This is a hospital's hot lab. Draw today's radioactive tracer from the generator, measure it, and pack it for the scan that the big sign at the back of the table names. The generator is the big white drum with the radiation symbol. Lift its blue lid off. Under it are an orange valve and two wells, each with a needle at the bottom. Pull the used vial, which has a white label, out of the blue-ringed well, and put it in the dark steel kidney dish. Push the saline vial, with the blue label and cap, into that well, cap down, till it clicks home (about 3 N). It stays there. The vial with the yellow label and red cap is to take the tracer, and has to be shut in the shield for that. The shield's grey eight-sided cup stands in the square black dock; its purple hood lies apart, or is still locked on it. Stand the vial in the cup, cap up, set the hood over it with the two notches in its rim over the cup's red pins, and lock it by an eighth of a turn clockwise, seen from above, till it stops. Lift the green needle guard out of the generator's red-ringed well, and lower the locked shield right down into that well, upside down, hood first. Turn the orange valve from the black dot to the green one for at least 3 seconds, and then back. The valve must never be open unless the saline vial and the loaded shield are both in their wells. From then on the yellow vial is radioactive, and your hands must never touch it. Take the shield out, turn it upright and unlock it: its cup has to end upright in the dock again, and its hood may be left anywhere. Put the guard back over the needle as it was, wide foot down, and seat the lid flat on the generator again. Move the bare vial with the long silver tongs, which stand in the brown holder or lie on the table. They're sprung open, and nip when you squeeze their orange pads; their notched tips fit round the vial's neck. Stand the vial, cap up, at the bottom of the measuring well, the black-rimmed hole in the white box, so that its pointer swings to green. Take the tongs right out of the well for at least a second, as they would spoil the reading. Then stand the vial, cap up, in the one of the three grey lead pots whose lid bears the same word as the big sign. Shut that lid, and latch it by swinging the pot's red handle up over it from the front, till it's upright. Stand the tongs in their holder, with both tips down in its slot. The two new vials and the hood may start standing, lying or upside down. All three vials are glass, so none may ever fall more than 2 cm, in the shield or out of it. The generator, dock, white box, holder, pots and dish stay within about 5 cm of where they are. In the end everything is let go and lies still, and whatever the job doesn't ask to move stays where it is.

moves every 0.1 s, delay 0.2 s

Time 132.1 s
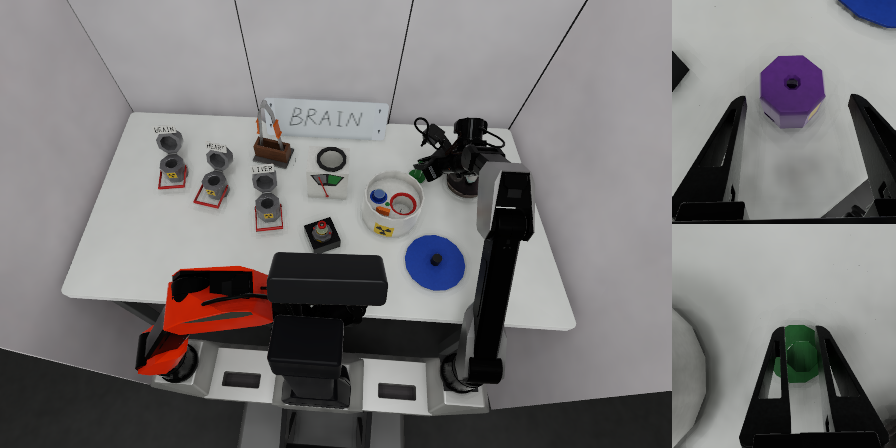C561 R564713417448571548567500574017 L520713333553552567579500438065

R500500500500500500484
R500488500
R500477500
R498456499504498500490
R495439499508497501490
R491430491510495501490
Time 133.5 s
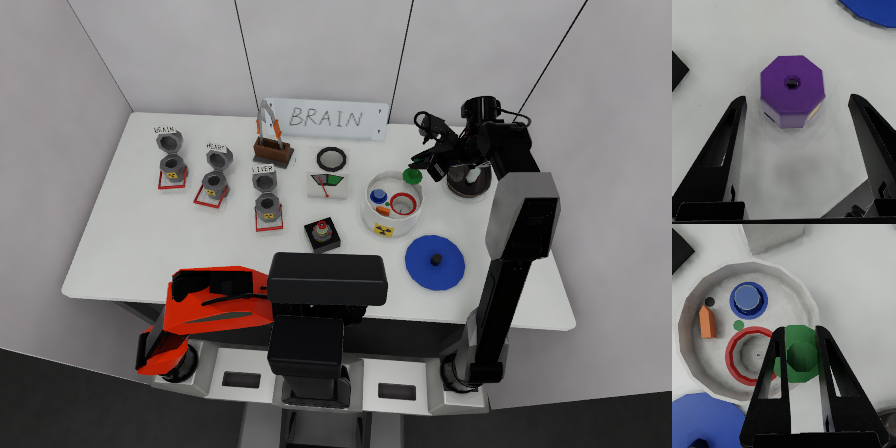C561 R551681391435570529539498592017 L520713333553552568579500438065

R496525486
R498511496
R499502498
R499499499
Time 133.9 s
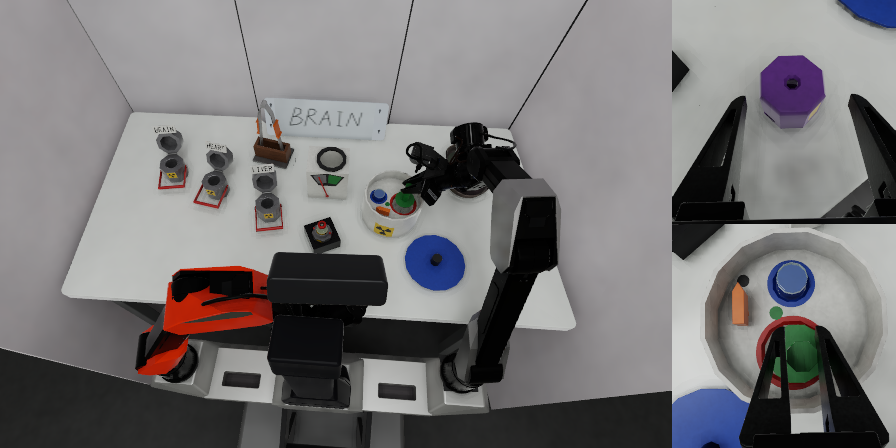C561 R548692383433571523533500595017 L520713333553552568579500438065

R499498499
R499498499
R499499499
hold
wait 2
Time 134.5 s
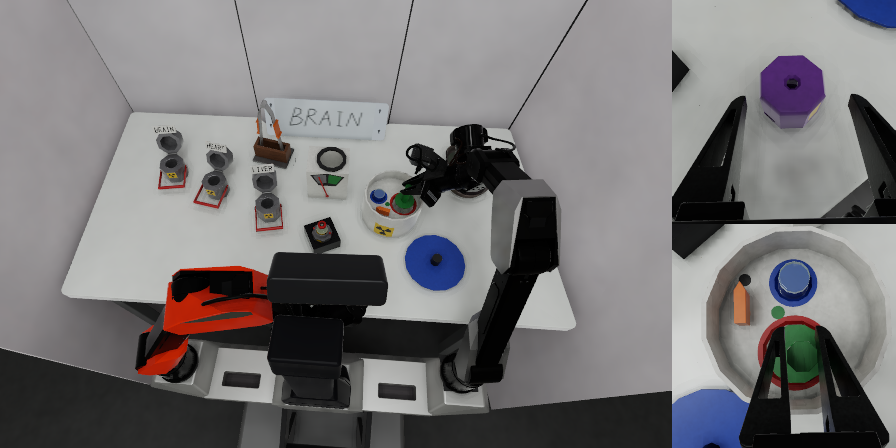C561 R548693383433571523532500595017 L520713333553552568579500438065

hold
R500503499
R500506499
R501506499
R501506500
R500507500
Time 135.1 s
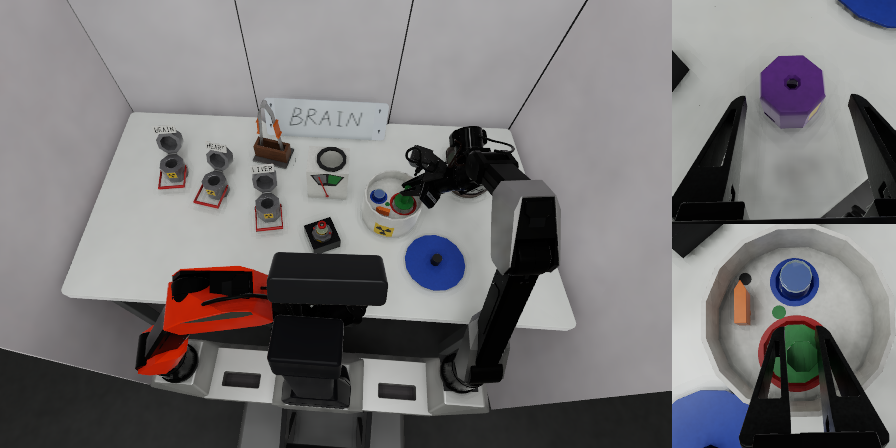C561 R548694383433571523532499595017 L520713333553552568579500438065

R501509500
R501509500
R501509500
R501509500
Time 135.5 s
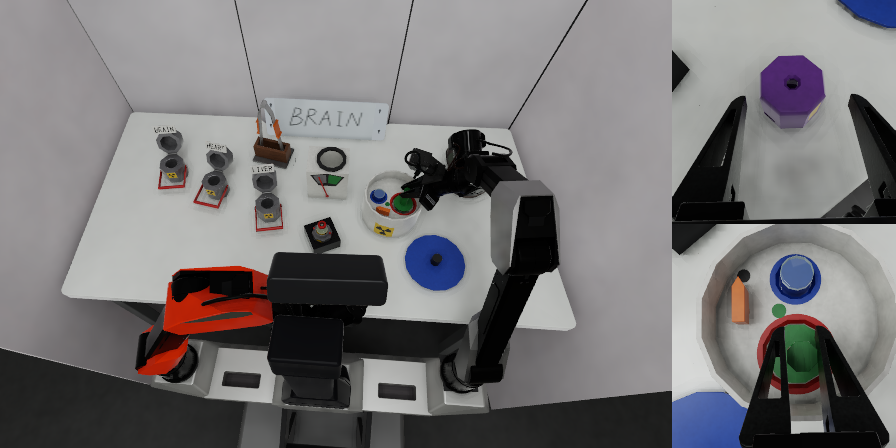C561 R548696383433570523532499595017 L520713333553552568579500438065

R501510500
R501510500
R501510500
R501510500
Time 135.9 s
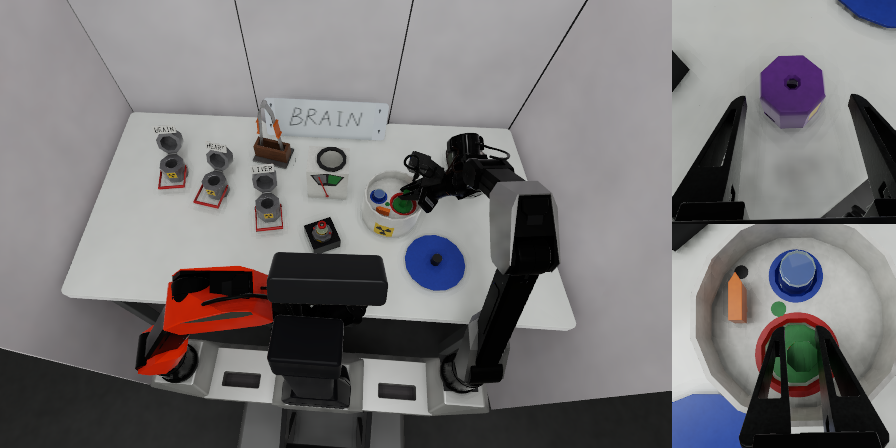C561 R548698383433570524532498595017 L520713333553552568579500438065

R501510500
R501510500
R501510500
R501510500
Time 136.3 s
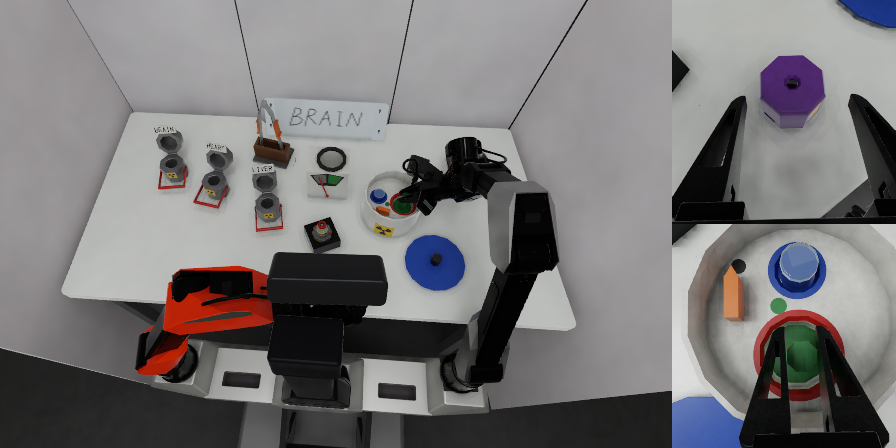C561 R548701383433570524532498595017 L520713333553552568579500438065

R501510500
R501509500
R501508500
R501507500
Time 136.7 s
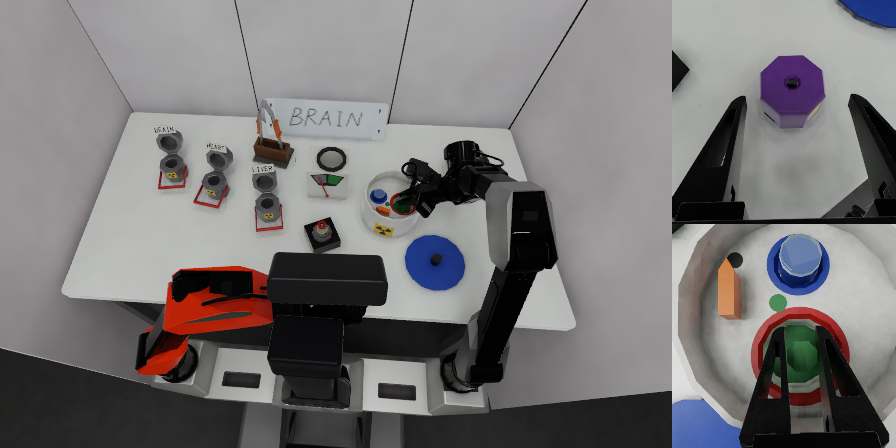C561 R548704383433570524532498595017 L520713333553552568579500438065

R501507500
R501505500
R501504500
R501502501
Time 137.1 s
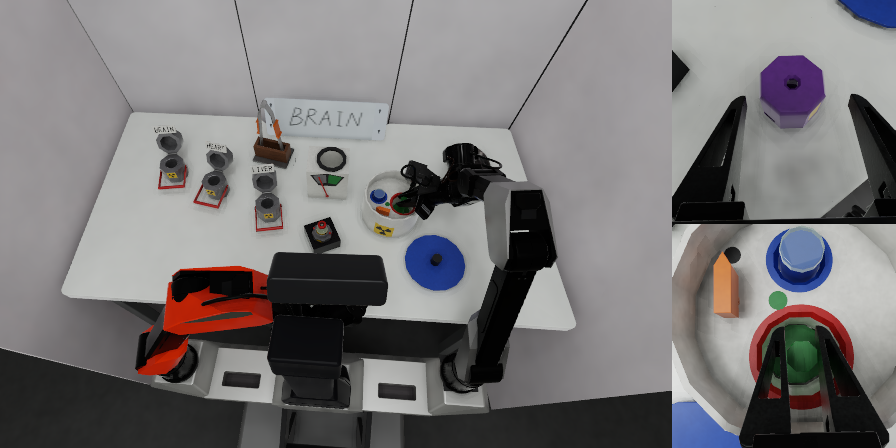C561 R548706382433570524532499595017 L520713333553552568579500438065

R501502501
R501502501
R501502500
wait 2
R501501500499500500532
R501501500499500500532
R500501500500500500525
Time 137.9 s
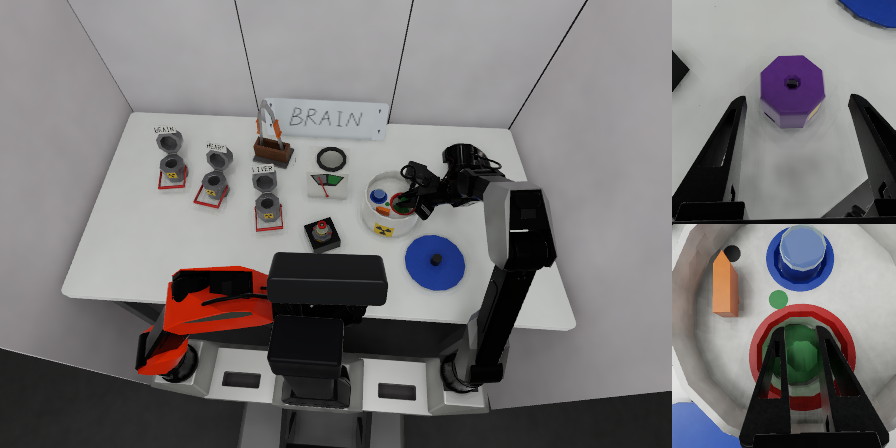C561 R548707382433570523532499595020 L520713333553552568579500438065

R500499501501500500507
hold
hold
hold
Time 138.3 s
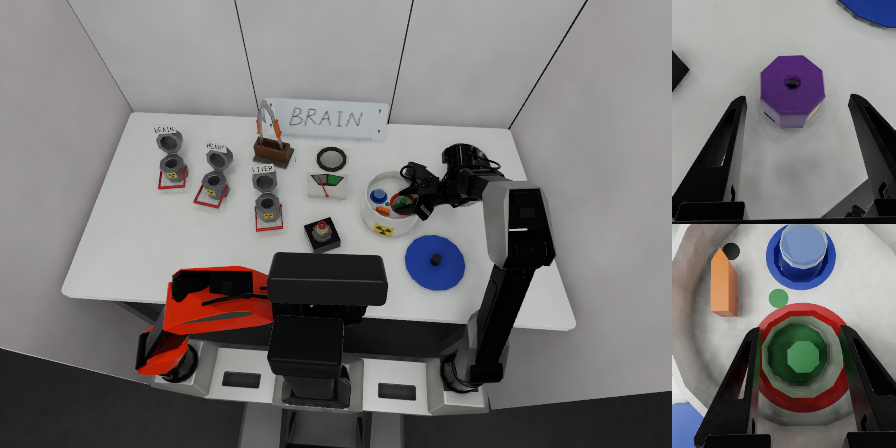C561 R548707382433571523532500595047 L520713333553552568579500438065

R508488497
R516476495
R529460488501498497500
R536450481502495494500
R541477470501491493500
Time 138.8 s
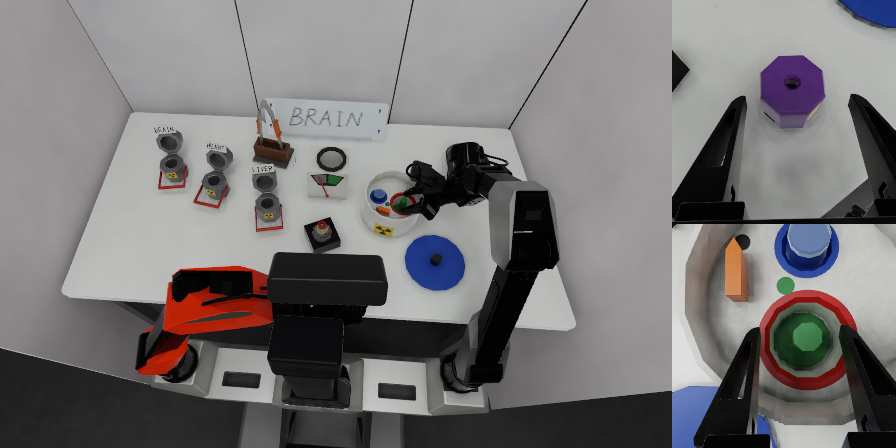C561 R551703380433572520529501596048 L520713333553552568579500438065

R543508463501488492500
R539536453496488493500
R532545449495488496500
R522539450495489498500
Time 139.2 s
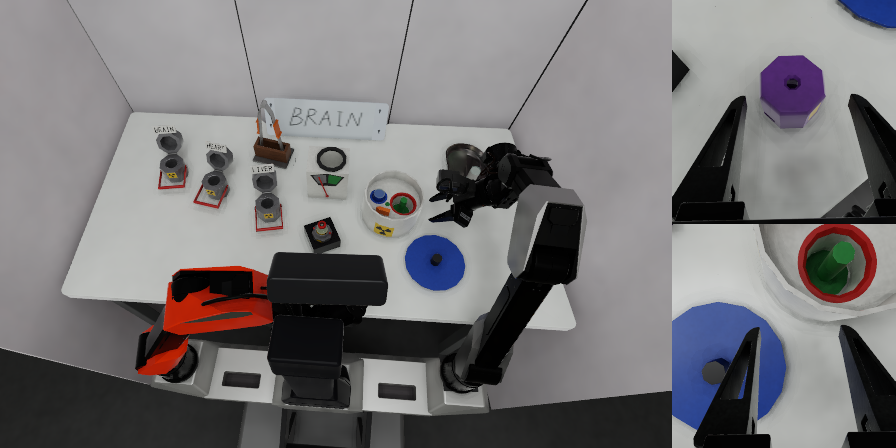C561 R566698368438578512512495599048 L520713333553552568579500438065

R516531454496491500500
R508516473498495500500
R504506489
hold
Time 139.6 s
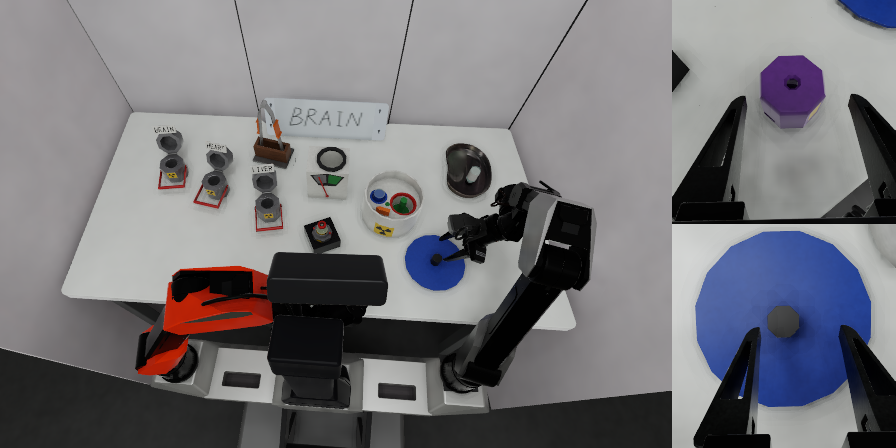C561 R574712350439579498496500600048 L520713333553552568579500438065

hold
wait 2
R493513500
R485526500
R482527497
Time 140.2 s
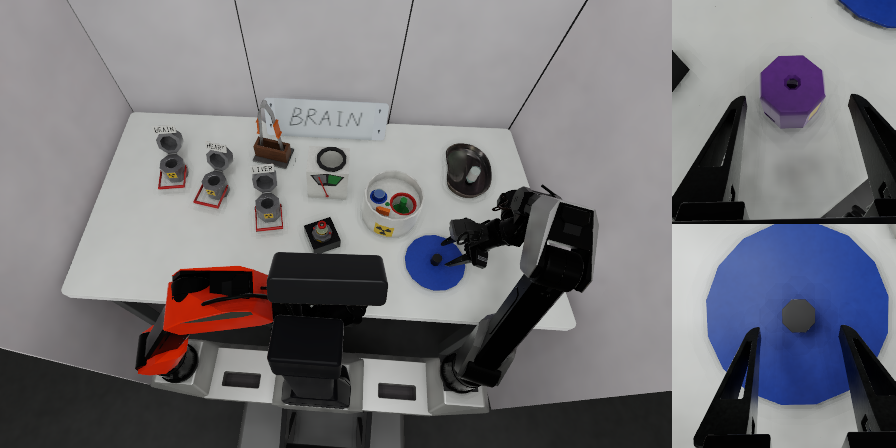C561 R574713349440580498496499600048 L520713333553552568579500438065

R485522496
R492512497
R496505498
R498501499
